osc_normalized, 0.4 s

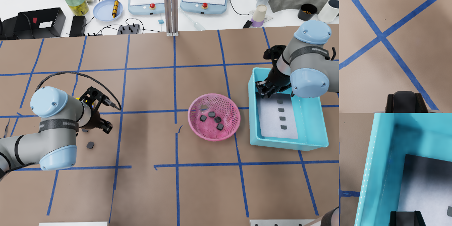R 560 -364 100, 0 0 -100, 5 -100 0, 23. L 455 260 101, 20 -12 -97, -58 -82 -1, 25. Camera 167 -10 806, 42 4 -91, -2 -100 -5

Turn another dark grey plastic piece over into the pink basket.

[-0.031, 0.085, 0.107, 0.002, 0.003, 0.092, 0.72, 0.002, -0.088, 0.113, -0.098, -0.151, 0.012, 1.00]
